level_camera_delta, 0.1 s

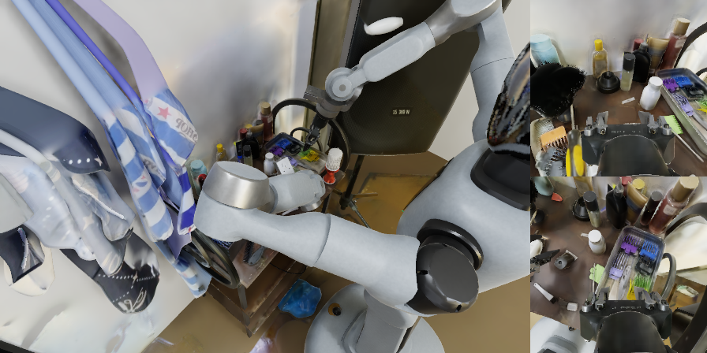R 150 783 811, -25 96 13, 33 -5 94, 46. L -8 833 682, -38 66 65, 84 -6 55, 60. Camera 917, 0 77 64, 100 0 0

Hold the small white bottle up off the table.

R500500500500500500499 L522508544505514508501
